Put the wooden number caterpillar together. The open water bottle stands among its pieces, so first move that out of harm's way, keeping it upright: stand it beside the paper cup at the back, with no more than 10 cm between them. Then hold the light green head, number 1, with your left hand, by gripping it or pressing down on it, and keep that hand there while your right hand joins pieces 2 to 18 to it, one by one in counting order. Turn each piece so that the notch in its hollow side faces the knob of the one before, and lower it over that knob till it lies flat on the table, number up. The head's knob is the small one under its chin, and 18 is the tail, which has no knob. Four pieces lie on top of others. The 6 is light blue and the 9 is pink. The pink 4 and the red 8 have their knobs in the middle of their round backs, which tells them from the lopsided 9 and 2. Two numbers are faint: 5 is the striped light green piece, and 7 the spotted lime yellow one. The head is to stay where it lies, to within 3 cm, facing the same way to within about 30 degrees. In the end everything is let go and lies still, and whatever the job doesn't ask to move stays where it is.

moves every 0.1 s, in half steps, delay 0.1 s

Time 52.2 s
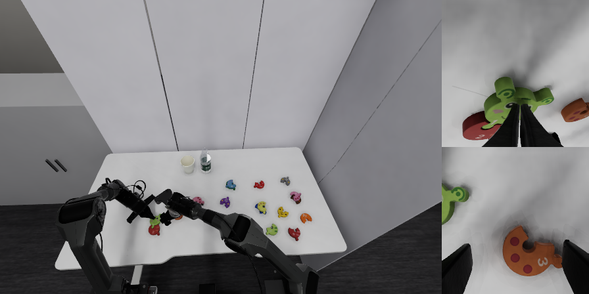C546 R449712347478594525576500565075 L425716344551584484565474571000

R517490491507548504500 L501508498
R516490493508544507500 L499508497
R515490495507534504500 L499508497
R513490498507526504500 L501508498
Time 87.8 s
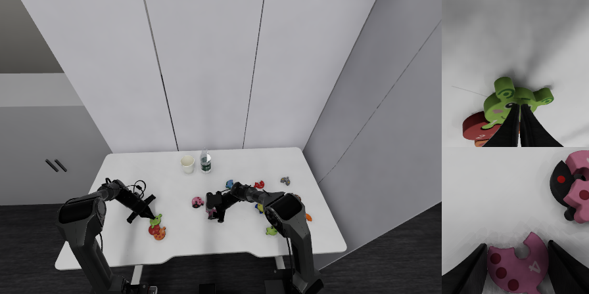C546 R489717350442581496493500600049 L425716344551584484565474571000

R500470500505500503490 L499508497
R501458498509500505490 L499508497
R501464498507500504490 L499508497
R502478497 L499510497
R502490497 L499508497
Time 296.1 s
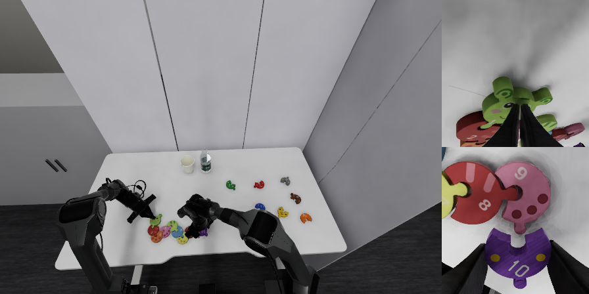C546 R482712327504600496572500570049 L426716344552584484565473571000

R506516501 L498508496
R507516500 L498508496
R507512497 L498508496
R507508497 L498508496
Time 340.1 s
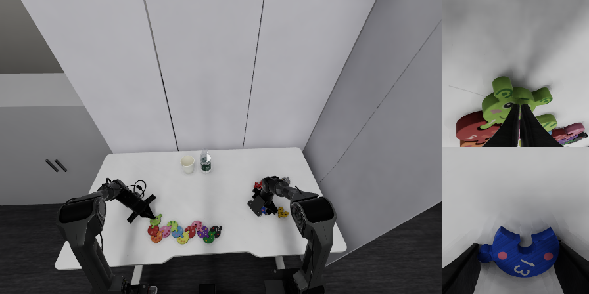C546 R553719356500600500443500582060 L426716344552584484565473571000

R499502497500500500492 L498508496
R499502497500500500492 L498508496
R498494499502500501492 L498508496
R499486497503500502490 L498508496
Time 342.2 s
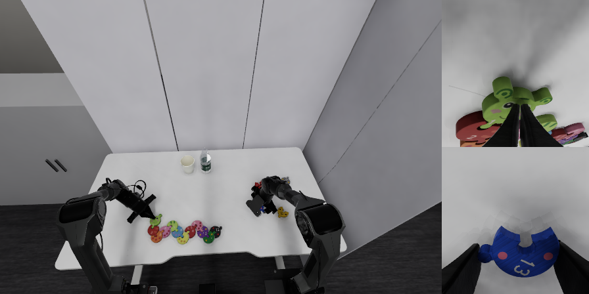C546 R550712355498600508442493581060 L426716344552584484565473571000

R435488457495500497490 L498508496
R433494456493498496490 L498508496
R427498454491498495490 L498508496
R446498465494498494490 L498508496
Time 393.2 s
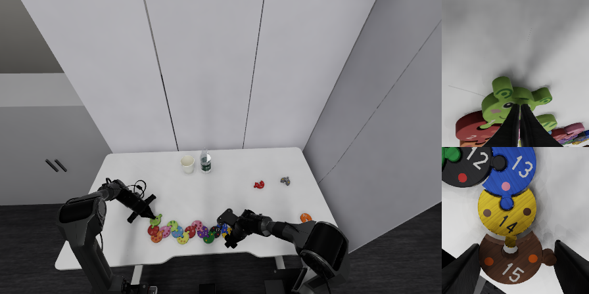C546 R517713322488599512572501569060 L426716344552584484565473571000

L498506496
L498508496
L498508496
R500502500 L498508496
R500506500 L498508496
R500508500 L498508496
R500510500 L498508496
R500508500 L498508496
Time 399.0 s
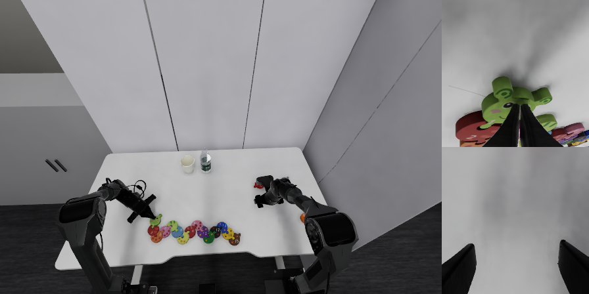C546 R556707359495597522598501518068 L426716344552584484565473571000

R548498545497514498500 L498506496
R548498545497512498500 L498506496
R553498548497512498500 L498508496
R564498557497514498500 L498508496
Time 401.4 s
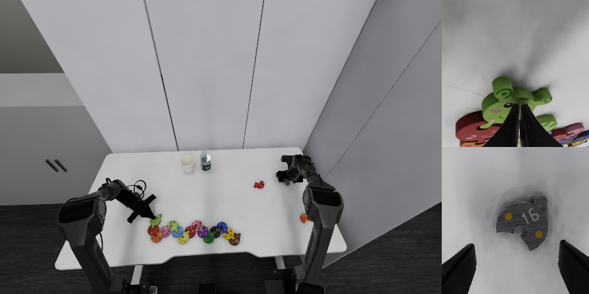C546 R589711392501597522600500494068 L426716344552584484565473571000

R504498500 L498506496
R505498499 L498506496
R504498500 L498508496
R504500500 L498508496
R504500500 L498508496
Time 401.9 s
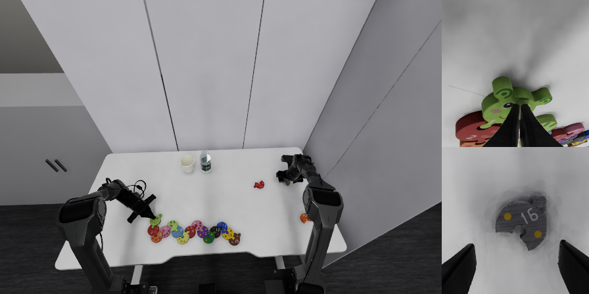C546 R590710392501598522600500494068 L426716344552584484565473571000

L498508496
L498508496
L498508496
L498508496
R503504511500498500495 L498506496
R504508521502496501495 L498506496
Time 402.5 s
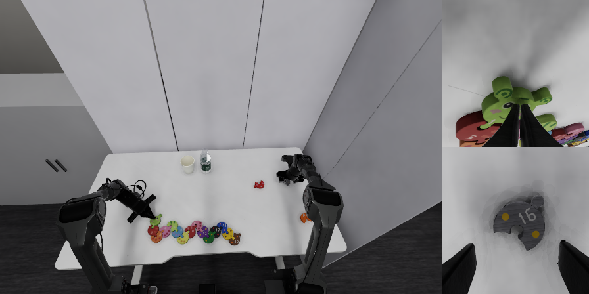C546 R590711392501598522600500494067 L426716344552584484565473571000

R506526529500492500500 L498508496
R504536528500490500500 L498508496
R501532522497492501500 L498508496
R497524512497494501500 L498508496
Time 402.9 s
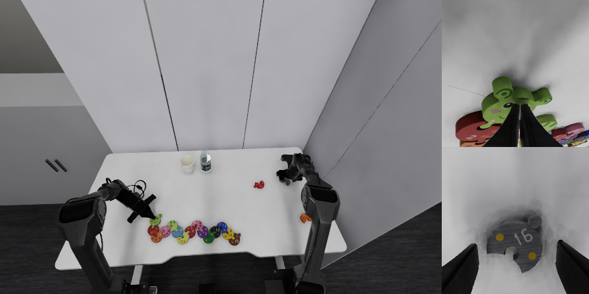C546 R592715396501598521600499496064 L426716344552584484565473571000

R498516508 L498508496
R496512502 L498508496
R495510501 L498506496
R496506502 L498506496
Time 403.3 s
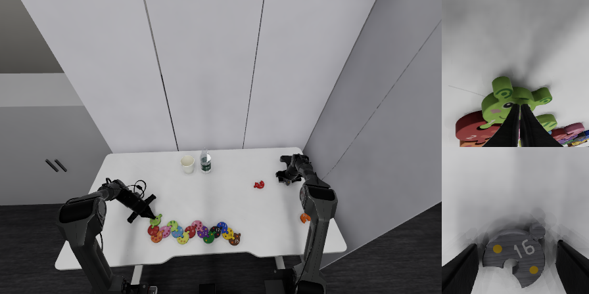C546 R592718397501598520600499497064 L426716344552584484565473571000

R496504502 L498508496
R496502502 L498508496
R496502502 L498508496
R496502502501498503492 L498508496
R496502502501498503492 L498508496
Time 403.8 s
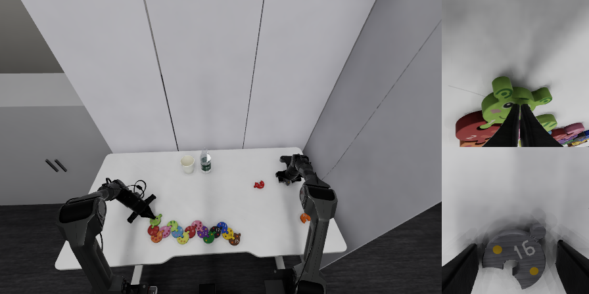C546 R592718397501598520600499498062 L426716344552584484565473571000

R497502501499500502485 L498506496
R499500502500500500485 L498506496
R499498502500500500485 L498508496
R499498502500500500485 L498508496
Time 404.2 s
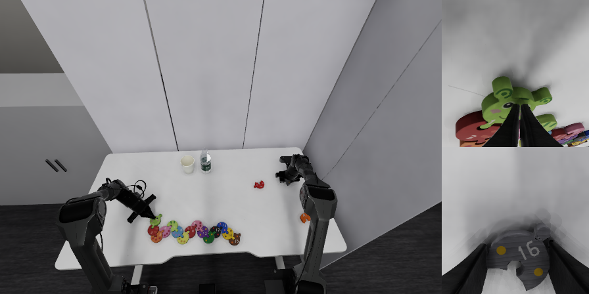C546 R591718397500598520600500499049 L426716344552584484565473571000

R499498502500500500492 L498508496
R499498502500500500492 L498508496
R499492502502500501492 L498508496
R498484499 L498508496
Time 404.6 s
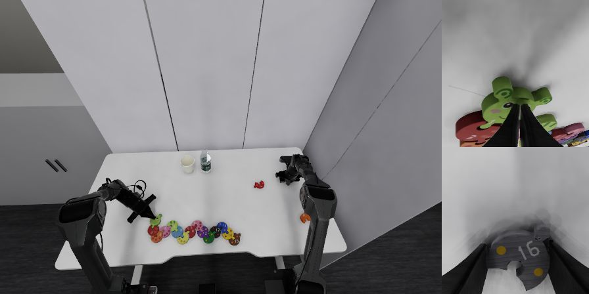C546 R591718397500598520600500499049 L426716344552584484565473571000

R498470499505500499490 L498506496
R500456500508500498490 L498508496
R499460497507500500490 L498508496
R499476497 L498508496
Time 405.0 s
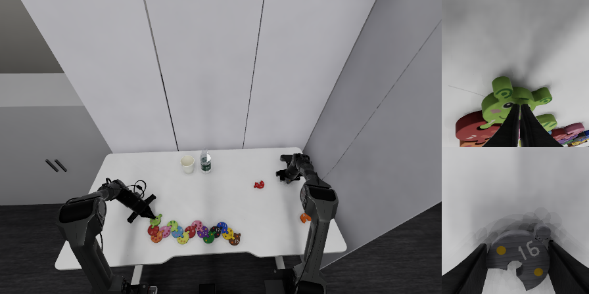C546 R591715398500598522600500498049 L426716344552584484565473571000

R499490495 L498508496
R499496495 L498506496
R499496495 L498506496
R500494496 L498508496
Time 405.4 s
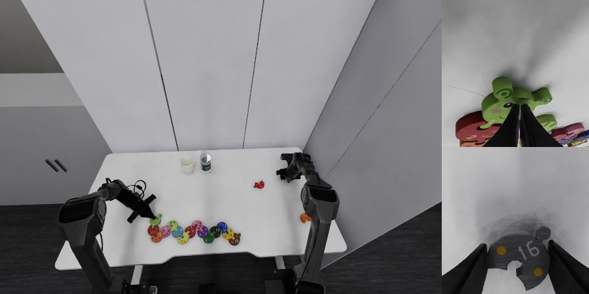C546 R591713398500597523600500498049 L426716344552584484565473571000

R499494497 L498508496
R501496498 L498508496
L498508496
L498508496
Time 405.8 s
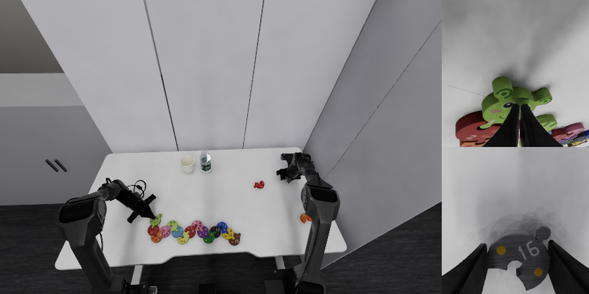C546 R591713397500597523600500499049 L426716344552584484565473571000

L498508496
L498508496
L498506496
R491490492501504498490 L498506496
R484480481501506498490 L498508496
R467472462502514501490 L498508496
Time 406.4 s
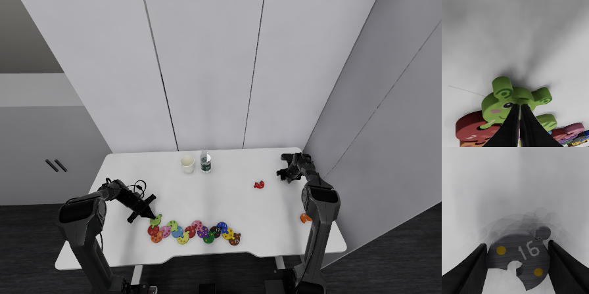C546 R591712396500597523600500498049 L426716344552584484565473571000

R454470449502520501490 L498508496
R453478453502520501490 L498508496
R450488451500518500490 L498508496
R448496446498520499490 L498508496
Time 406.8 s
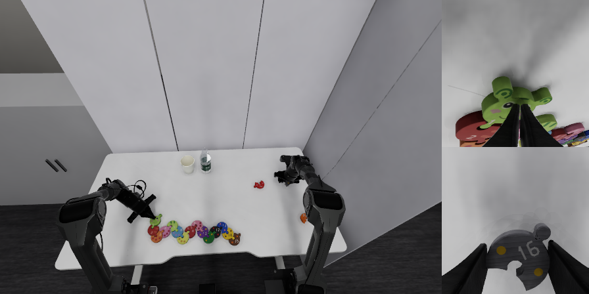C546 R585707388501597524599502488049 L426716344552584484565473571000

R444502438498520499490 L498506496
R458502457498514499490 L498506496
R458502457500514500490 L498508496
R453502451503514499490 L498508496
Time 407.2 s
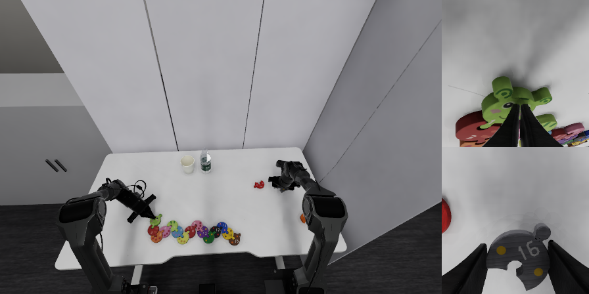C546 R577707379503597523597502478049 L426716344552584484565473571000

R444502438503516499490 L498508496
R458502457501512498490 L498508496
R460504458502510501490 L498508496
R454506452502510501490 L498508496
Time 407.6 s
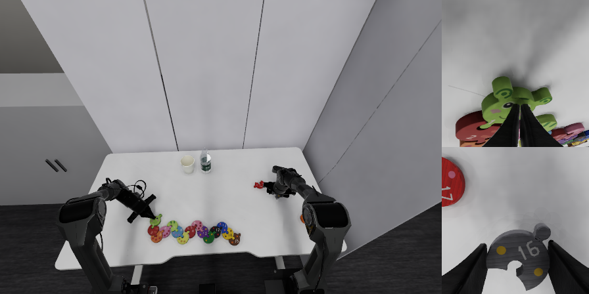C546 R570707371505597523595503470049 L426716344552584484565473571000

R445510439502512501490 L498506496
R458508457501508498490 L498506496
R462520459498508499490 L498508496
R459530455498508499490 L498508496
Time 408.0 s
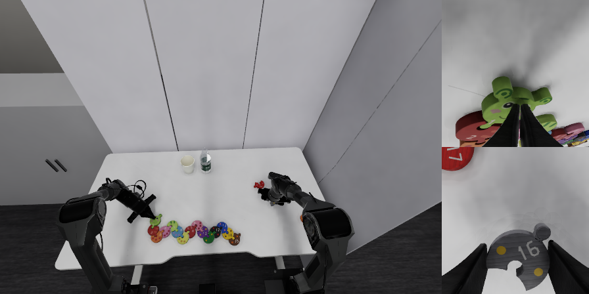C546 R562708362505597523594504465049 L426716344552584484565473571000

R451540445496510500490 L498508496
R464528460497508498490 L498508496
R480532479495506497490 L498508496
R491538492491504495490 L498506496
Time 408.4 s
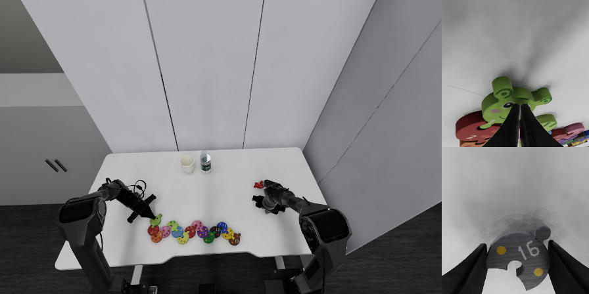C546 R556713355506598521592503460049 L426716344552584484565473571000

R496540495491502495490 L498508496
R499534495491500495490 L498508496
R498520499 L498508496
R498512499 L498508496
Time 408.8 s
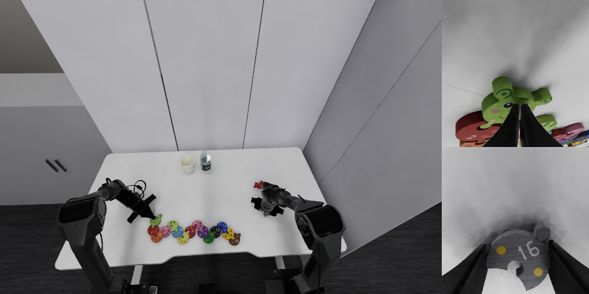C546 R556717354507598518591501458049 L426716344552584484565473571000

R497508501 L496508495
R497508501 L498506496
R497508501497500498514 L498508496
R497508501497500498514 L498508496
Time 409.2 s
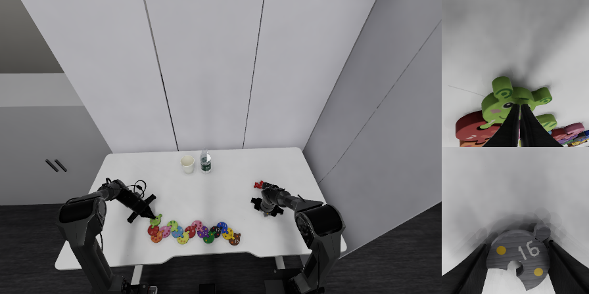C546 R556718354507598517591501458050 L426716344552584484565473571000

R499506502499500497509 L498508496
L498508496
L498506496
L498508496
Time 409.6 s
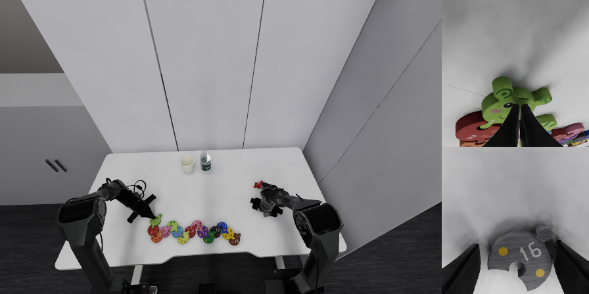C546 R555718354508598517591499458061 L426716344552584484565473571000

R500492500502500501500 L498508496
R500484500 L498508496
R500470500508500502500 L498508496
R500454500513500505500 L498508496
R501460498507494504500 L498508496
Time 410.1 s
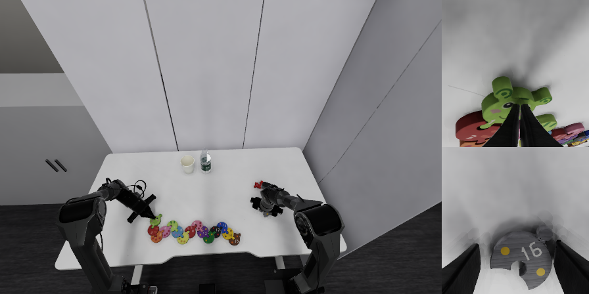C546 R555716355508598520591501458061 L426716344552584484565473571000

R506476490496490502500 L498508496
R509486482484482504500 L498508496
R510484483477476507500 L498508496
R510482487478476510500 L498506496
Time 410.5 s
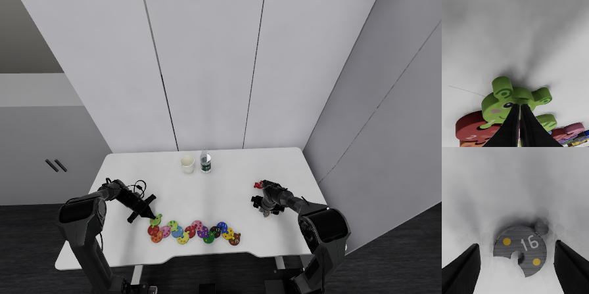C546 R555713354505598518594502465061 L426716344552584484565473571000

R507484488479478511500 L498506496
R504492489486462503500 L498508496
R502496492494444499500 L498508496
R501500494497412493500 L498508496
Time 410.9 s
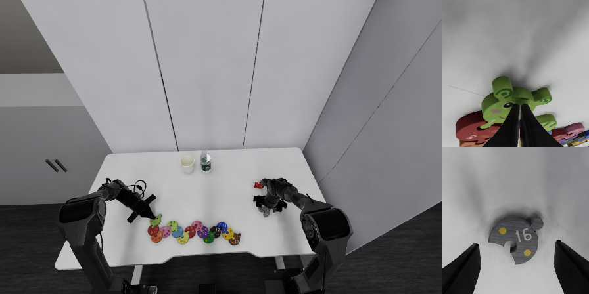C546 R556710353499600509598502482061 L426716344552584484565473571000

R502500497499390490500 L498508496
R504498498500376488500 L498506496
R504498498502370489500 L498508496
R503500499503368488500 L498508496
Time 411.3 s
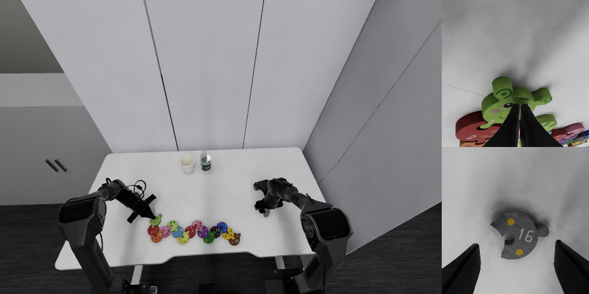C546 R556710352499600507592498540061 L426716344552584484565473571000

R504498500504368489500 L498508496
R504498500504370489500 L498508496
R505500499504368489500 L498506496
R504500498504386489500 L498508496
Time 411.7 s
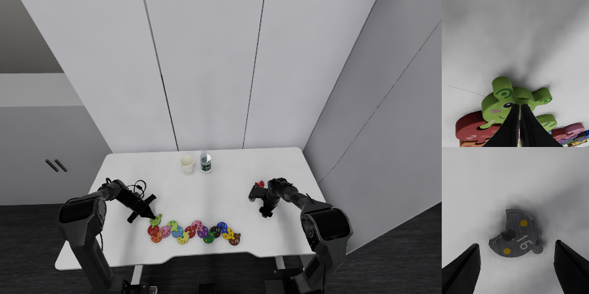C546 R556710352499600507540494591061 L426716344552584484565473571000

R504498498503404490500 L498508496
R504498498503442495500 L498508496
R502498497503472499500 L498508496
R502496497502490501500 L498508496
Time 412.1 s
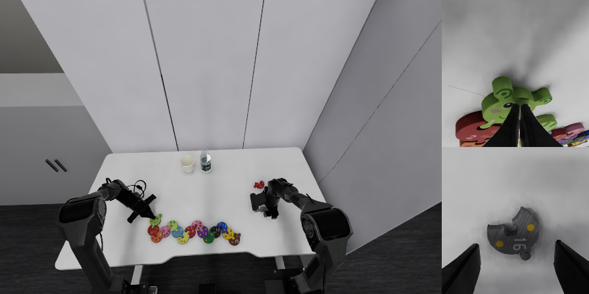C546 R556711352500600508492492599061 L426716344552584484565473571000

R503496495 L498506496
R503496495 L498506496
R503496495 L498508496
R502498497 L498508496
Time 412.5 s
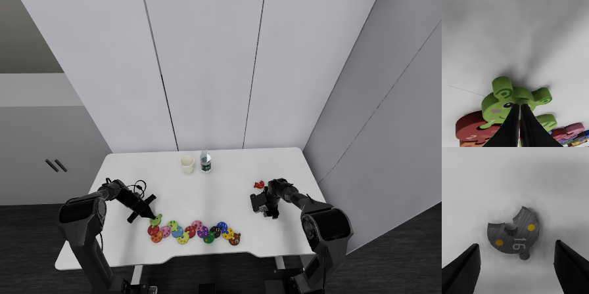C546 R557711352500600508489492599061 L426716344552584484565473571000

L498508496
L498508496
L498506496
L498508496
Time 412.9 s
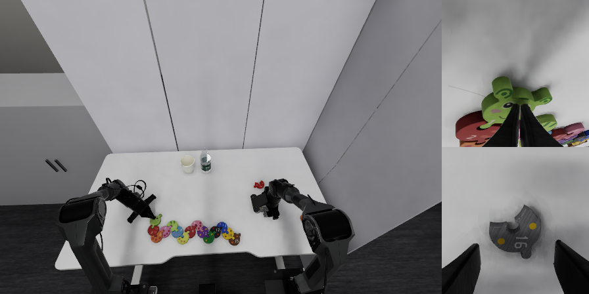C546 R557710351499600508489492599061 L426716344552584484565473571000

R496514502496500500500 L498508496
R493530503491500499500 L498508496
R493544503488500497500 L498508496
R492548505488500497500 L498508496
R493534508492500498500 L498506496
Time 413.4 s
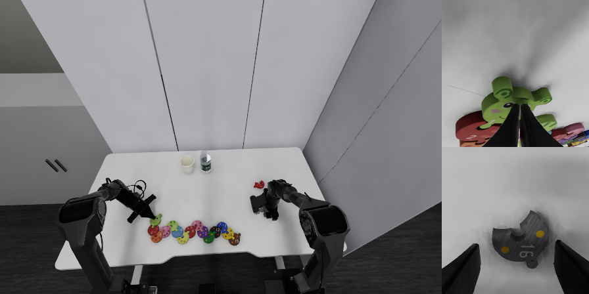C546 R557715351500600503490497599061 L426716344552584484565473571000

R495522509 L498508496
R495514509497500498500 L496508495
R495508509 L498508496
R496506507 L498508496
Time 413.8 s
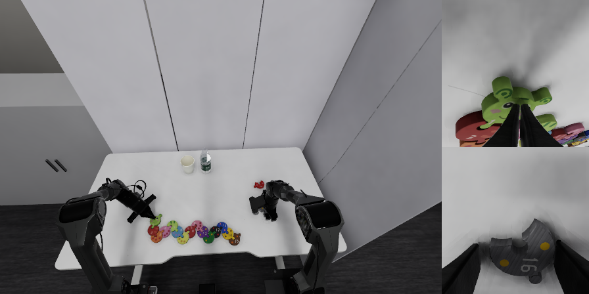C546 R557718351500600500490500599061 L426716344552584484565473571000

R495504504 L498508496
R495504504 L498508496
R495504504500500500492 L498508496
R496502502500500500492 L498506496
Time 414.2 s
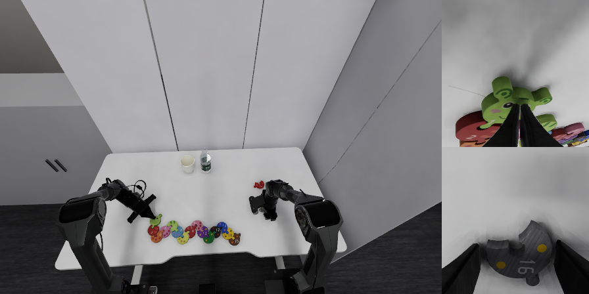C546 R556719351500600500490500599059 L426716344552584484565473571000

R498500503500500500485 L498506496
R499500502500500500485 L498508496
R500502500500500500485 L498508496
R500500500500500500492 L498508496
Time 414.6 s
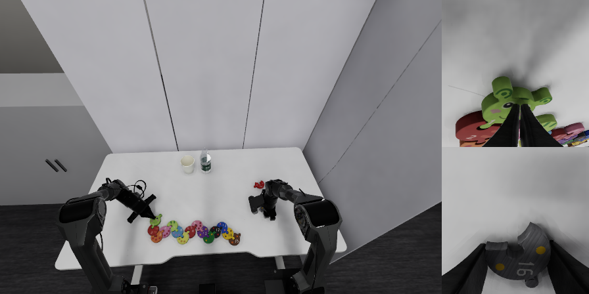C546 R556719352500600500490500600049 L426716344552584484565473571000

R498500499500500500492 L498508496
R499494497502500501492 L498508496
R500486500 L498506496
R501472498508500502490 L498508496
R500458500512500503490 L498508496
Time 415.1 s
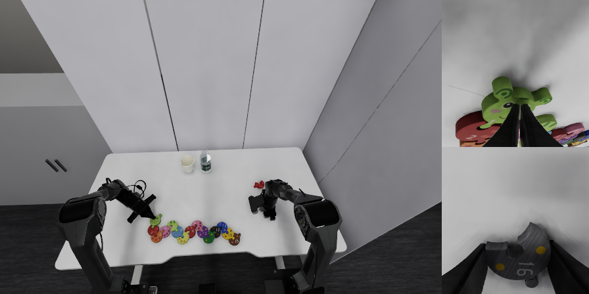C546 R556718352500600501490499600049 L426716344552584484565473571000

R500464500511500502490 L498508496
R500480496 L498508496
R502492492 L498508496
R502496492 L498506496
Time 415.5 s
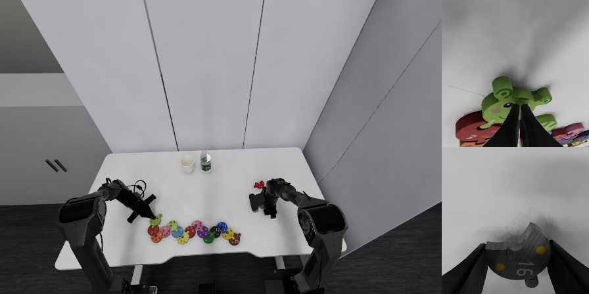C546 R556714353499600506490494599049 L426716344552584484565473571000

R502496492 L498506496
R502496492 L498508496
R503496495 L498508496
R502498497 L498508496
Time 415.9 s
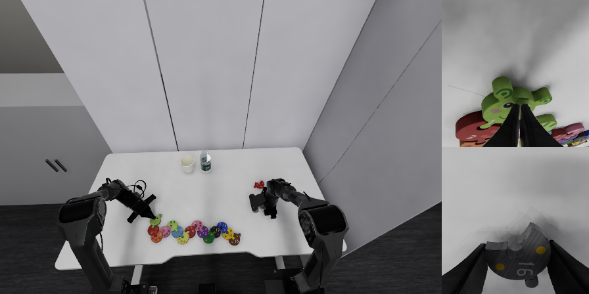C546 R556714353499600506490494599049 L426716344552584484565473571000

L498508496
L498508496
L498508496
L498508496
R489494491 L498506496
R478488482 L498508496
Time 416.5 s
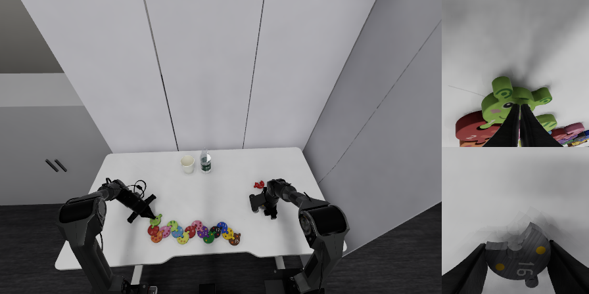C546 R556713352499600506490494599049 L426716344552584484565473571000

R460482465502498501490 L498508496
R447478452 L498508496
R455482459 L498508496
R451488457497498498490 L498508496
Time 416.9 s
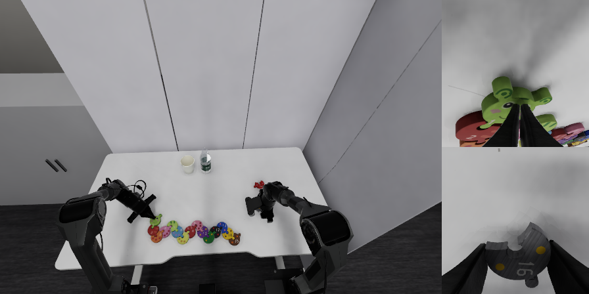C546 R549710347498600507489492599049 L426716344552584484565473571000

R445494451496496495490 L498506496
R441498446494494494490 L498508496
R441500444494494494490 L498508496
R443502447494494494490 L498508496
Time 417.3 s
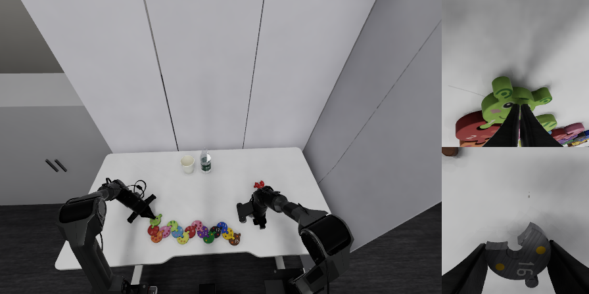C546 R540709339500600505487494599049 L426716344552584484565473571000

R448504450494494494490 L498508496
R462504463496494495490 L498508496
R469504470499496495490 L498506496
R473504475499496495490 L498508496
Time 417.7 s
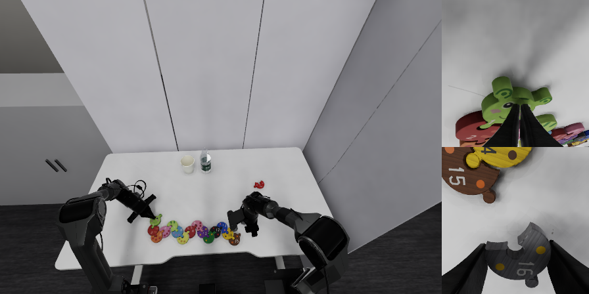C546 R532709332501600503483497599049 L426716344552584484565473571000

R477504477499496495490 L498508496
R482506480498496496490 L498508496
R485506486 L498508496
R491510492 L498506496
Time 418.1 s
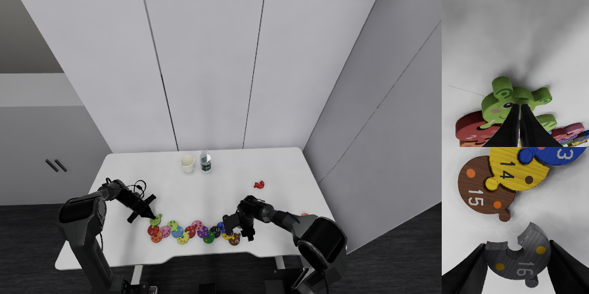C546 R527709328502600503481497598049 L426716344552584484565473571000

R494516494 L498506496
R496518495 L498508496
R498520496 L498508496
R497518498 L496508495
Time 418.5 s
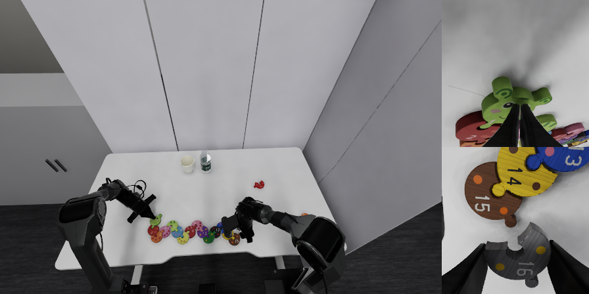C546 R527710327503600502481499598049 L426716344552584484565473571000

R496518500 L498508496
R495514501 L498508496
R496510502 L498506496
R496508502 L498506496
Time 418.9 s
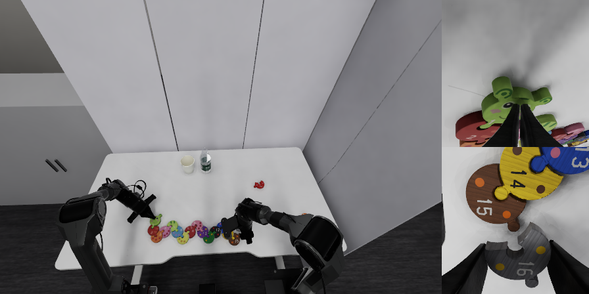C546 R526711326504600502481499598049 L426716344552584484565473571000

R498508503 L498508496
R499508502 L498508496
R499506502 L498508496
R499504502 L498508496
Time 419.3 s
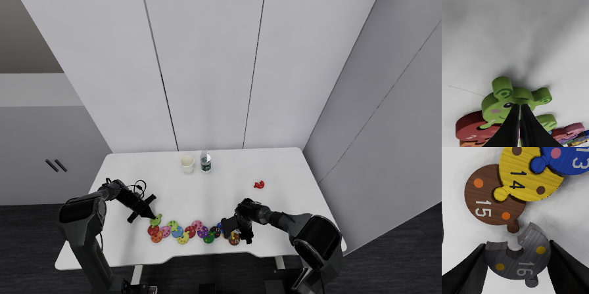C546 R526712326504600502481499598049 L426716344552584484565473571000

L498508496
L498508496
L498506496
L498508496
R498500499 L498508496
R497502498 L498508496
R498504496 L498508496
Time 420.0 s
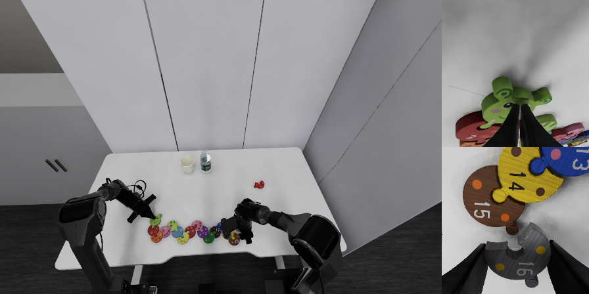C546 R526713326504600502481499598049 L426716344552584484565473571000

R498506496 L498506496
R498510496 L496508495
R498510499 L498508496
R498508499 L498508496
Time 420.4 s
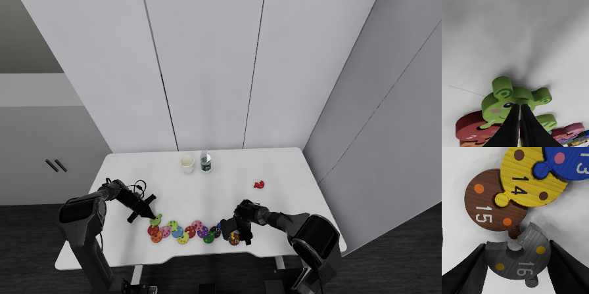C546 R526714326504600502481499598049 L426716344552584484565473571000

L498508496
L498508496
L498506496
L496506495
